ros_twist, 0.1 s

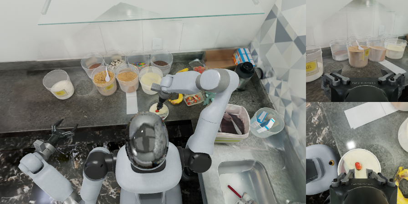R 416 -84 277, 4 16 -99, 94 -33 -1, 29. L 301 462 371, 89 -38 -26, -40 -92 -1, 102. Camera -187 -7 1390, 50 -3 -86, -6 -100 0

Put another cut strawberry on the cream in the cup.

right_twist: {linear: {x: 0.084, y: -0.260, z: 0.016}, angular: {x: -0.12, y: 0.03, z: 0.06}}
right_gripper: {position: 0.030}
left_twist: {linear: {x: 0.000, y: 0.000, z: 0.000}, angular: {x: 0.00, y: 0.00, z: 0.00}}
left_gripper: {position: 0.102}
